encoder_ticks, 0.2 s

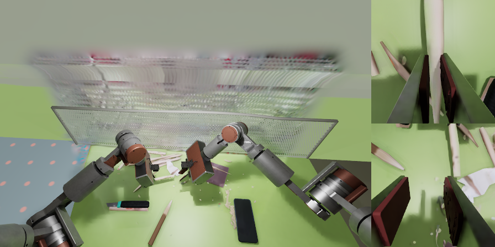R joints 145 -87 -138 -64 70 83 -58, 442 19 113, -10 57 -81, 98 18 1, 29. L joints -110 -91 138 -95 -20 101 22, 457 161 61, 2 -17 -99, -97 -25 2, 9. Torso joints 84. Base. Camera 61 -1 814, 71 1 -71, 1 -100 -1
3697,1063,476,1323,2849,2992,1389,29,793,1010,3619,964,1820,3198,2303,9,84,0,0,2048

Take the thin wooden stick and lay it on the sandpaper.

3697,1063,476,1323,2849,2992,1389,30,795,947,3690,975,1851,3210,2280,0,84,0,0,2047
